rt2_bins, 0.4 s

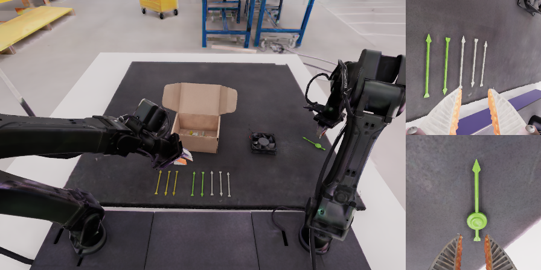R 377 -445 65, -1 0 -100, 61 -79 -1, 20. L 194 49 130, 27 -63 -73, 4 -75 66, 21. Camera -220 2 629, 72 0 -69, 0 -100 0

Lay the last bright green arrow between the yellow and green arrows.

0 128 128 128 128 128 128 199 128 128 128 128 128 128 192
